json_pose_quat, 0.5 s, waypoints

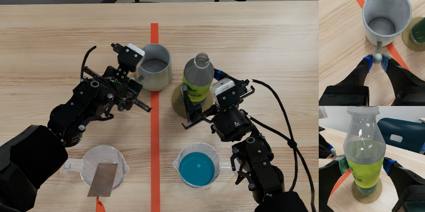R 411 -92 126, 86 48 -17, 49 -87 2, 63. L 424 53 68, 50 -29 -82, -55 -84 -4, 16. Camera 55 -10 901, 35 0 -94, 0 -100 0
{"right": {"position": [0.411, -0.092, 0.126], "rotation": [0.158, -0.738, -0.199, -0.626], "gripper": 0.063}, "left": {"position": [0.424, 0.053, 0.068], "rotation": [0.068, 0.913, -0.278, 0.292], "gripper": 0.016}}

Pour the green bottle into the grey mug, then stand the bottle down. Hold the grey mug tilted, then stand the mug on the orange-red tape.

{"right": {"rotation": [0.161, -0.740, -0.199, -0.622], "gripper": 0.092}, "left": {"position": [0.423, 0.054, 0.067], "rotation": [0.069, 0.914, -0.279, 0.287], "gripper": 0.055}}
